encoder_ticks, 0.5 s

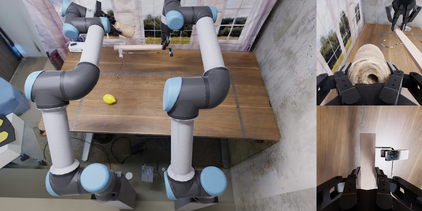R joints -175 -55 49 -84 -83 85, 717 -26 317, -2 12 -99, -98 -18 0, 27. L joints -176 -47 51 -103 -149 79, 804 231 356, 15 -85 -50, -98 -17 0, 64. Camera -152 -6 1080, 52 0 -86, 2 -100 1
52,1428,2604,1097,1104,3011,27,47,1509,2628,871,350,2943,64

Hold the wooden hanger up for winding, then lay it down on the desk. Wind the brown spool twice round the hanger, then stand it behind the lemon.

52,1428,2604,1097,1104,3011,0,47,1509,2628,871,350,2943,24
